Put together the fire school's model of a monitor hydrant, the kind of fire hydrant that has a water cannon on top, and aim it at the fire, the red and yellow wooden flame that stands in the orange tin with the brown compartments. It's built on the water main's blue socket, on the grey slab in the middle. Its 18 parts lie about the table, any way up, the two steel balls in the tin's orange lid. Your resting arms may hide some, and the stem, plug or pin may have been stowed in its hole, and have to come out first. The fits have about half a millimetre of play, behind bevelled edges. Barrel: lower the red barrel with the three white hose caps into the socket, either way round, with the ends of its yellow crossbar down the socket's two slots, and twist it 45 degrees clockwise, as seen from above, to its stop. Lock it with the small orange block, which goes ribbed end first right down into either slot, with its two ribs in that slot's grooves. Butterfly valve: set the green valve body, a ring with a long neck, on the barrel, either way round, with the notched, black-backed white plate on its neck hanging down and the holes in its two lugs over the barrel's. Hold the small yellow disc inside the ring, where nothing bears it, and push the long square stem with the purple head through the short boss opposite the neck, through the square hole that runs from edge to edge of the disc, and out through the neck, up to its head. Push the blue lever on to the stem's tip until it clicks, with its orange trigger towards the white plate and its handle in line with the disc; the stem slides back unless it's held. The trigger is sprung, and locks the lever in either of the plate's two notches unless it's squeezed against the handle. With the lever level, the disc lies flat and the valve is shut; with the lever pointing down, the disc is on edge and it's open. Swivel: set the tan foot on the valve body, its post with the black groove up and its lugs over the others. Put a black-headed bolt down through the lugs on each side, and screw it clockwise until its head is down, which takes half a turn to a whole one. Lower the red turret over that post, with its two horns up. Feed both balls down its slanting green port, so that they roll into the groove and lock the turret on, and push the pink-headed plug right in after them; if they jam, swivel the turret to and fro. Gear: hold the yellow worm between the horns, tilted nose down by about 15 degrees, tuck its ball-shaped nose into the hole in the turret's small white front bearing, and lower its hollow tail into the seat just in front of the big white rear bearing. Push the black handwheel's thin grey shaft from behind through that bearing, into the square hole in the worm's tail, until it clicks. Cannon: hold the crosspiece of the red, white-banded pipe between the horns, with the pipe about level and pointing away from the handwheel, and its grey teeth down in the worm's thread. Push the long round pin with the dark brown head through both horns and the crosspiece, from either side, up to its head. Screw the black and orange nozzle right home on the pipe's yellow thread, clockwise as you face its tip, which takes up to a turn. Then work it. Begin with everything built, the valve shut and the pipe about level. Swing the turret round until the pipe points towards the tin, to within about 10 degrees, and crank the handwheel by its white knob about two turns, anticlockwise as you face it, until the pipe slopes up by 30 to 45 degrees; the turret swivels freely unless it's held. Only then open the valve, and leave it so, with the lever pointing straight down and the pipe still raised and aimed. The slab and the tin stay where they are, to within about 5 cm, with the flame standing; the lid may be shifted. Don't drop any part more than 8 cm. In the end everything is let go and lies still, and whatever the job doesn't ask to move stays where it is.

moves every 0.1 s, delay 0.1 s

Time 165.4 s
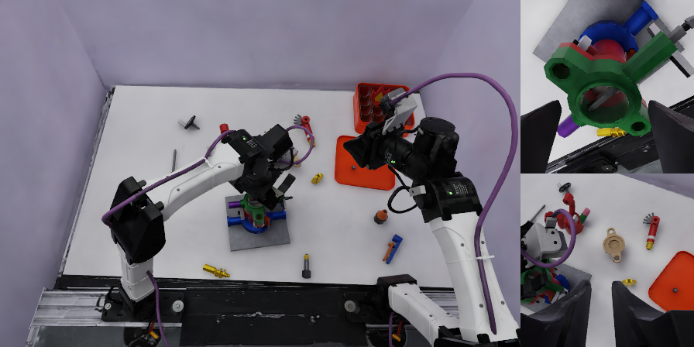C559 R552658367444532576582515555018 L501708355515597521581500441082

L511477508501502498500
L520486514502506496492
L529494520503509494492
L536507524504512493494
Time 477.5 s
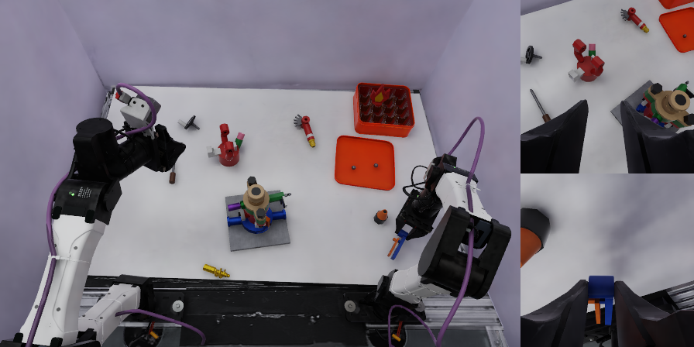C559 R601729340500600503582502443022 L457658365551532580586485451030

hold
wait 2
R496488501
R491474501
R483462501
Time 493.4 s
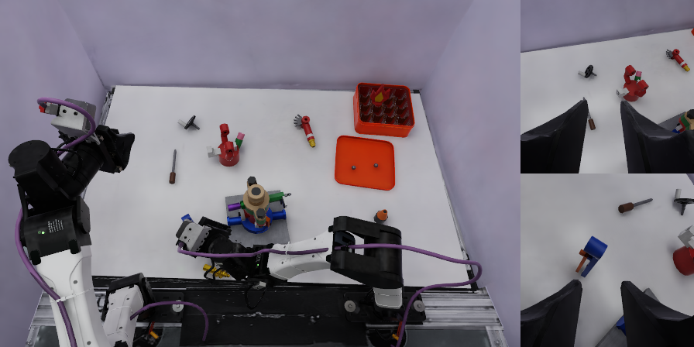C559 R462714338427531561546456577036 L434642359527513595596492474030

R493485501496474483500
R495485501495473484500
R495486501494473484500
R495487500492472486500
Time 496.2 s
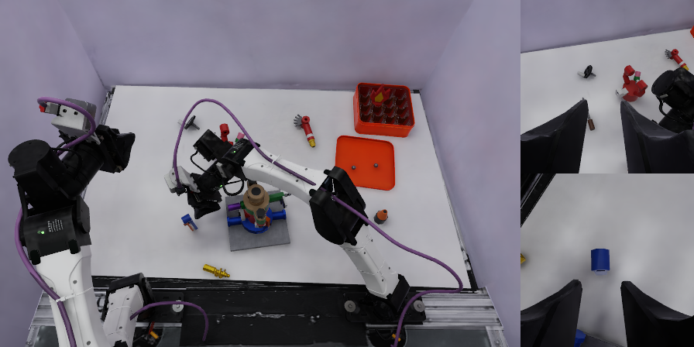C559 R456715349431561460449500586036 L434642359527513595596492473030

R499498497498498501500
hold
hold
hold
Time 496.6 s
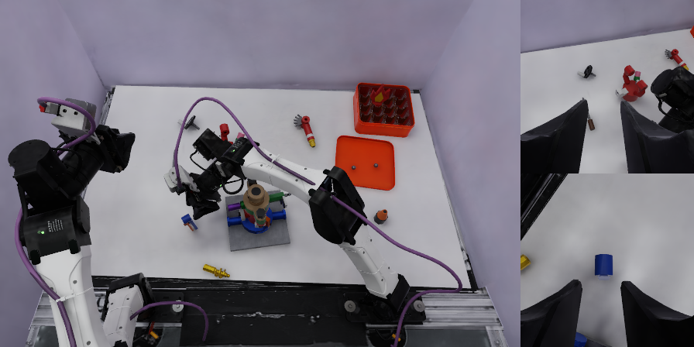C559 R455714348431559457447501585036 L434642359527513595596492473030

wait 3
R495505501500501502500
R490509501501501503500
R490509501501501503500
R490515498
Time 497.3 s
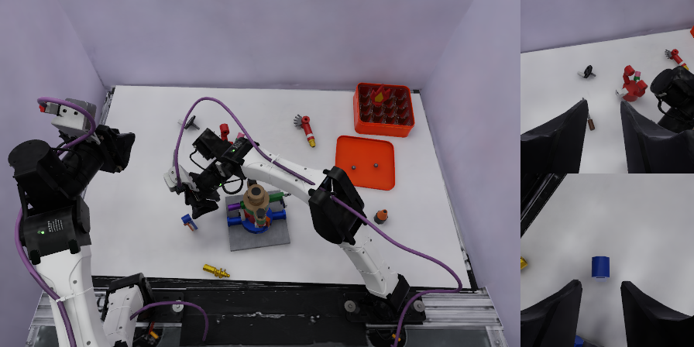C559 R455713348431558457447499585036 L434642359527513595596492473030

R493518495
R494518494
R495517492498501498500
R495515491
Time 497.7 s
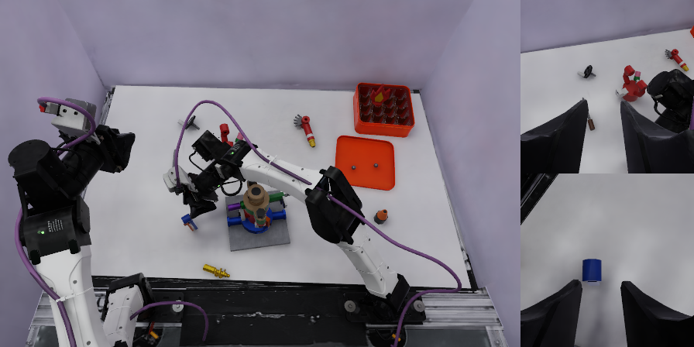C559 R453716350429557458448498585036 L434642359527513595596492473030

R495515489498500498500
R495517488498500498500
R496517489498500497500
R497515490498500497500
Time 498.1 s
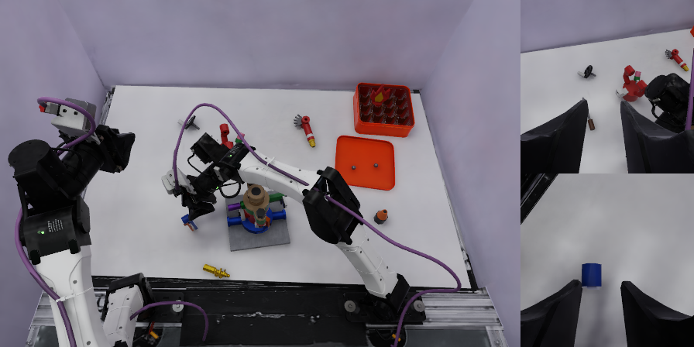C559 R452718349429557458448498585036 L434642359527513595596492474030

R499515492498500497500
R500514493498500497500
R500512493499501497500
R499508493
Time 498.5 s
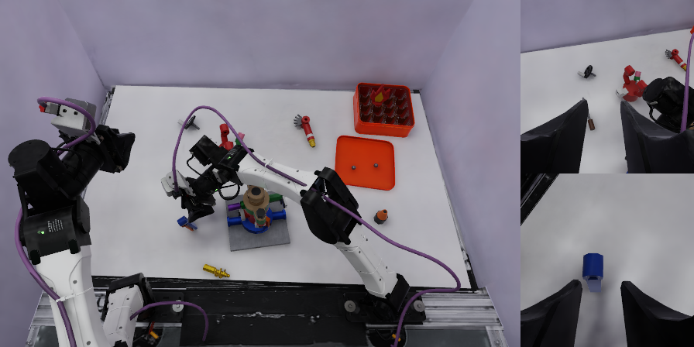C559 R451720348430556457447499585036 L434642359527513595596492474030

R499506494
R499503497
hold
R501500503
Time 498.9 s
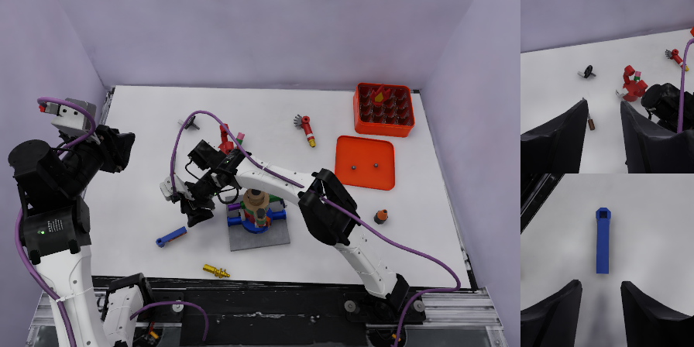C559 R451722346431557456447501585036 L434642359527513595596492474030

R501499503
R500498502
R500497502
R500497501
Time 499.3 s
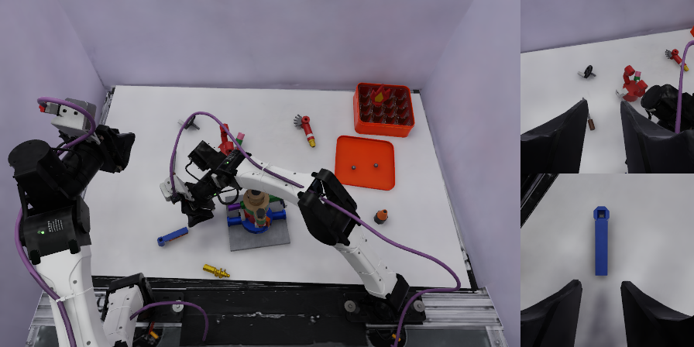C559 R451722346431558457448501585036 L434642359527513595596492474030

R500497501
R500497501
R500497501
R500497501
R500495500500499501500
R501494500
R501494500
R500494499
R500494499
R500494499
R500494500
R500494499
R499493500
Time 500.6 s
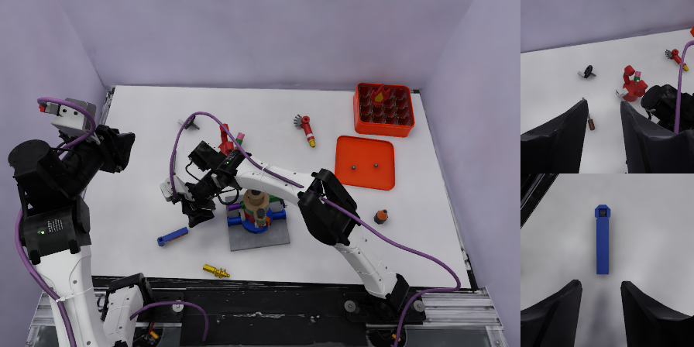C559 R451723346431558457448502585036 L434642359527513595596492474030

R498494500
R498494500
R498495499
R500497499
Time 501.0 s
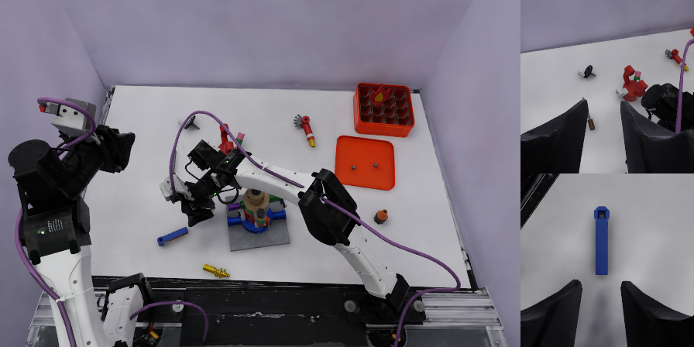C559 R451722346431558457448501585036 L434642359527513595596492474030

R500498499
R500498499
R500498499
hold
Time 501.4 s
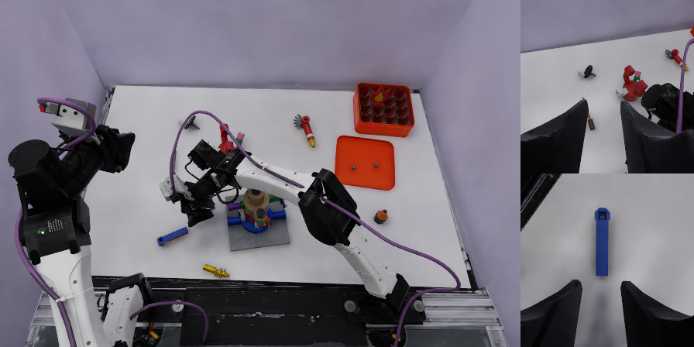C559 R451721346431558457447501585036 L434642359527513595596492474030

hold
R500499500500500500464
R500499500500500500464
R500499500500500500476
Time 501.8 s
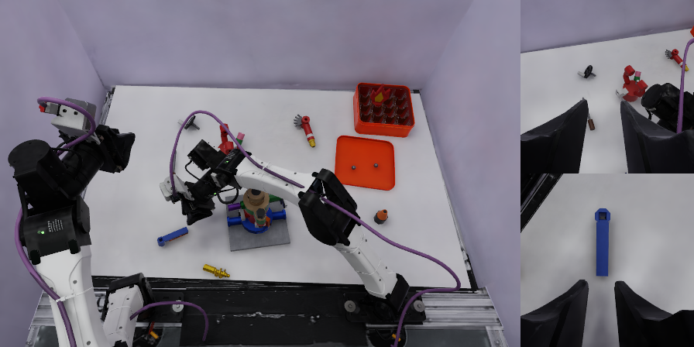C559 R451721346431558456447501585012 L434642359527513595596492474030

hold
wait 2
R500491500
R501482500
R500469500
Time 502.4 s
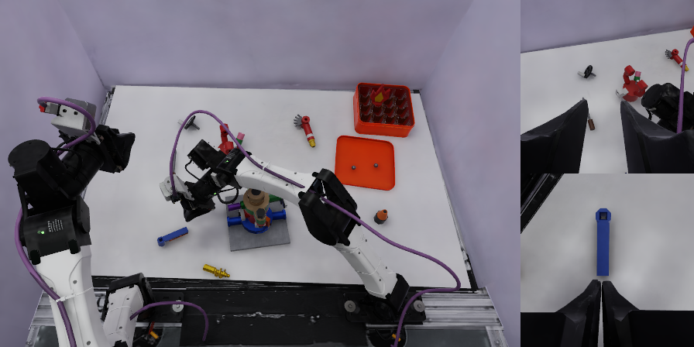C559 R451721346431558456447501585000 L434642359527513595596492474030

R501460499
R502470498
R504485497
R505501497498500497500
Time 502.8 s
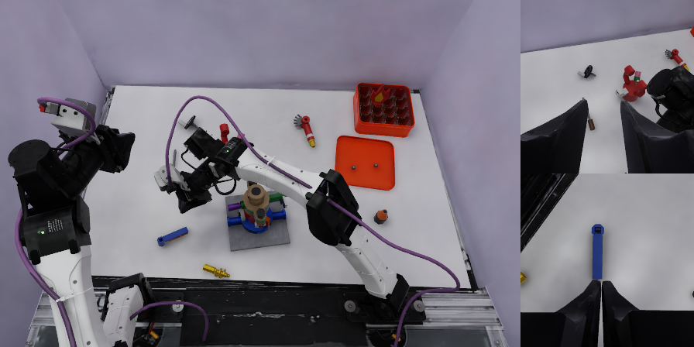C559 R450709346429556457447498585000 L434642359527513595596492474030

R504509498497500497500
R502509499
R501508500
R500508499
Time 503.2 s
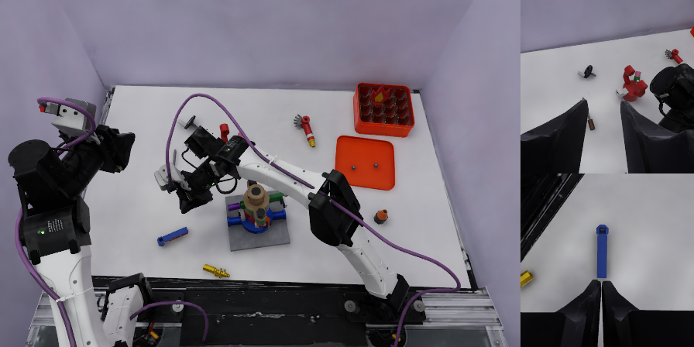C559 R451708346430556457447499585000 L434642359527513595596492474030

R500508500
R500508500
R500507500
R500507500
R500507500
R500507500
R500507500
R500507500
R500505500
R500504500
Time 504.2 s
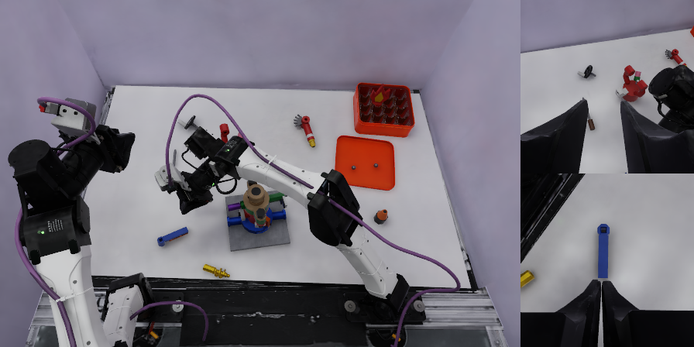C559 R451708345430557456447500585000 L434642359527513595596492474030

hold
hold
R500500500501500500535
R500500500500500500535
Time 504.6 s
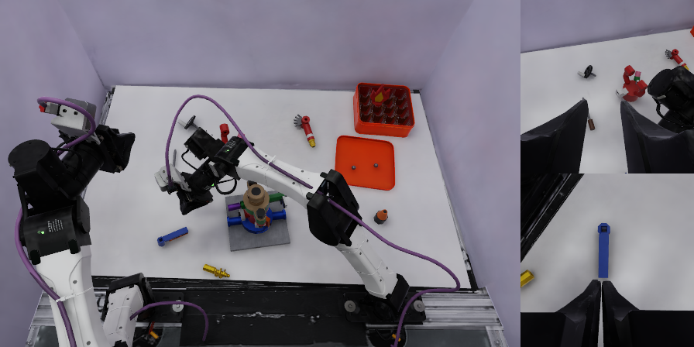C559 R451709345431557456447501585002 L434642359527513595596492474030

R500500500500500500529
hold
hold
hold
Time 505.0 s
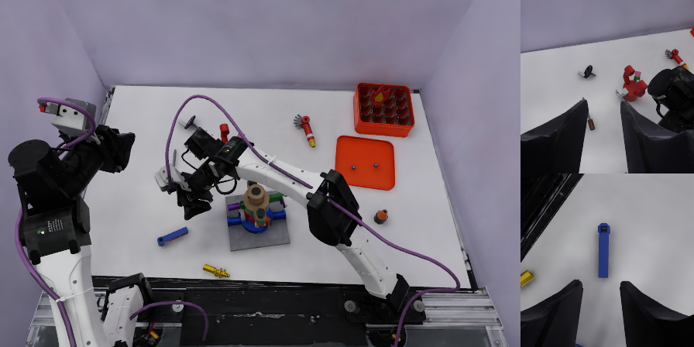C559 R451709345431557456447501585034 L434642359527513595596492474030

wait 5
L500505498496499496505
L500509497492497492505
L500513495489496488500
L499515495487495487500
L498520494484494484500
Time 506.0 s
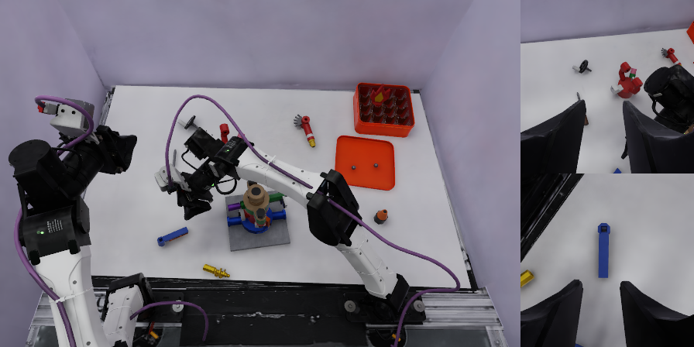C559 R451709345431557456447501585034 L434643358527517595596485476034

L497524493482492482500
L495525493483491482500
L493525493484490484500
L492527492483489483500
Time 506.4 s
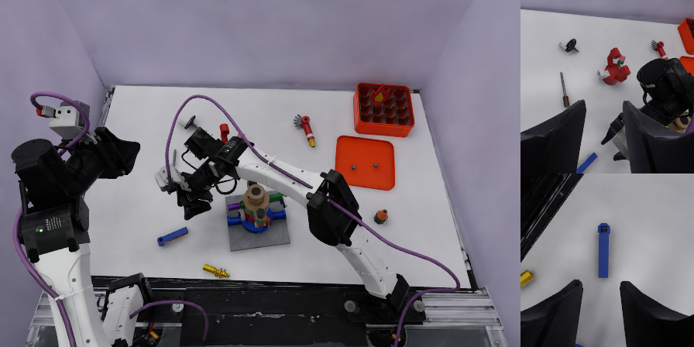C559 R451709345431557456447501585034 L434648356525526593593468484034

L493531491482489482500
L494535490480488480500
L495538489479488479500
L495542489478487479500
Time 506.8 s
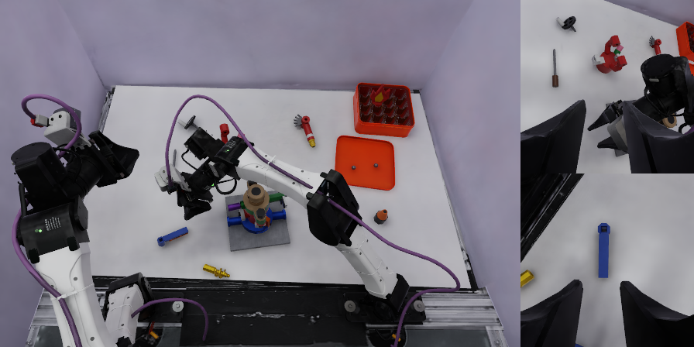C559 R451709345431557456447501585034 L433654354521535591588452498034

L495543488477486479500
L495543488478485480500
L495542487478485480500
L495542487478484480500
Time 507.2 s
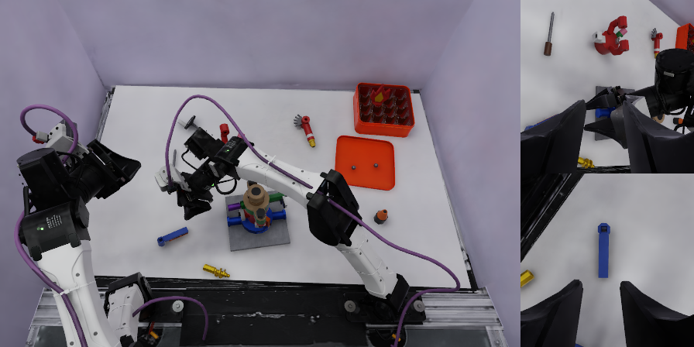C559 R451709345431557456447501585034 L432662352518545587578440515034

L495541486478484481500
L496542487478484481500
L496543486478483482500
L495543486478482482500
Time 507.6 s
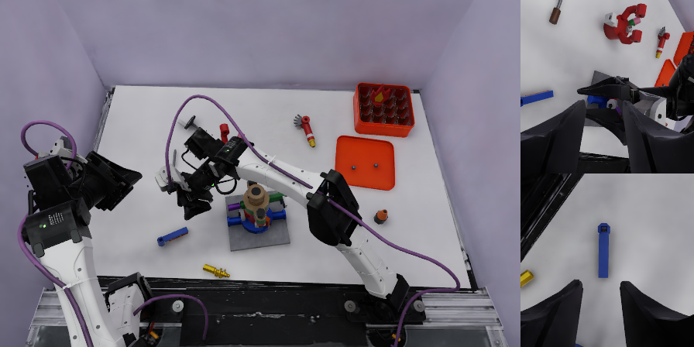C559 R451709345431557456447501585034 L430673348515559579561431539034

L495542485478482483500
L495542485478481483500
L496543485478481484500
L497543484478480484500
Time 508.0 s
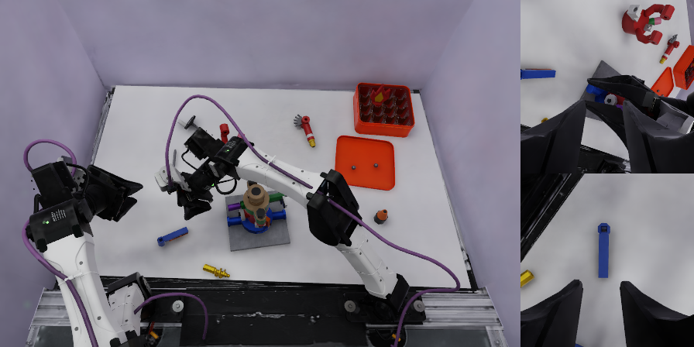C559 R451709345431557456447501585034 L429681346513569571545432557034

L497542484478480485500
L497541484479479486500
L497542483478478487500
L497542483478478487500
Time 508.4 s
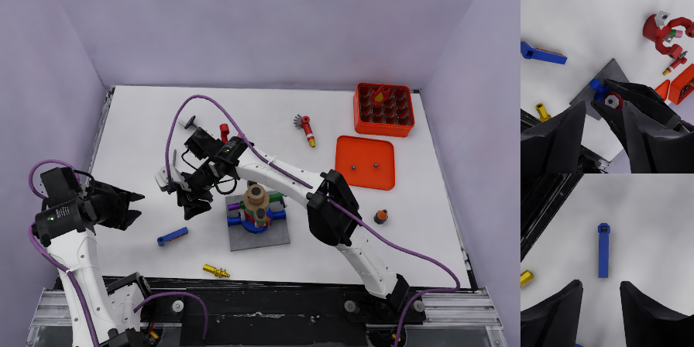C559 R451709345431557456447501585034 L428693342511580559522440577034

L498542482478478488500
L498542482478478489500
L499543482477477490500
L499542482477477490500
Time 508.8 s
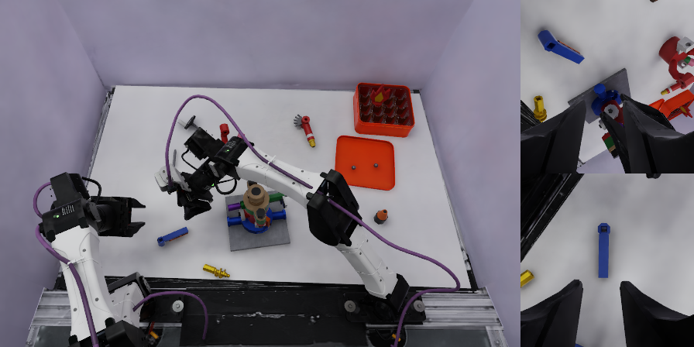C559 R451709345431557456447501585034 L427703339510588546500454589034

L500542482477477491500
L501542482477477492500
L501541483478477494500
L501531486484483496500
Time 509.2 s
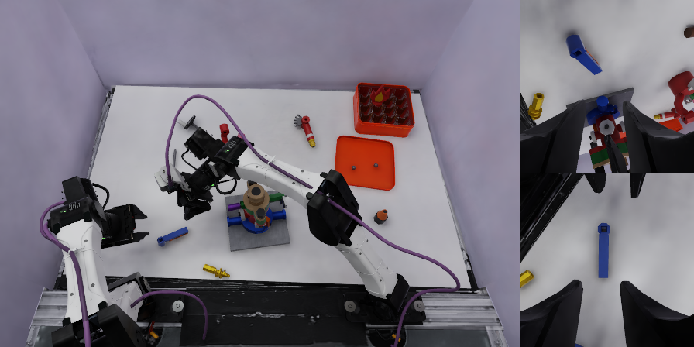C559 R451709345431557456447501585034 L427714336510595530478473594034

L500528488486484497500
L500526489487485498500
L502526489487486498500
L502523488488489498500
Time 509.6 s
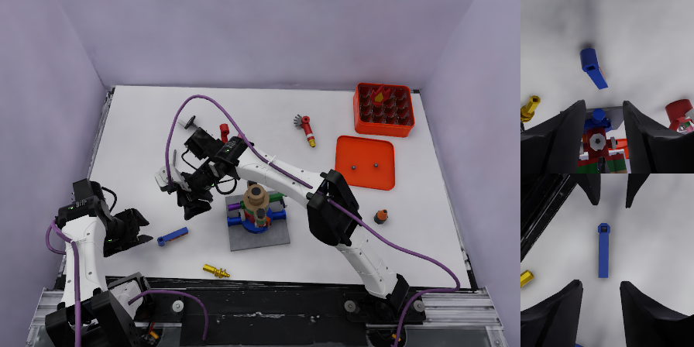C559 R451709345431557456447501585034 L427721334510597521465484592034

L502520489489490498500
L502517490490491499500
L504518489490492499500
L504518488490493499500
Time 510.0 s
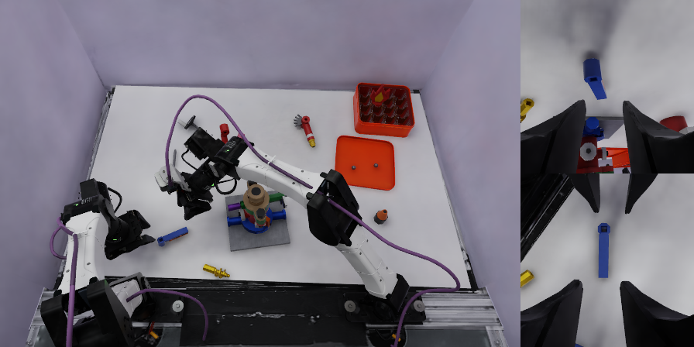C559 R451709345431557456447501585034 L427725334509599514456491589034

L504518487490492499500
L504517487490493499500
L503515487491494499500
L503512487492496499500
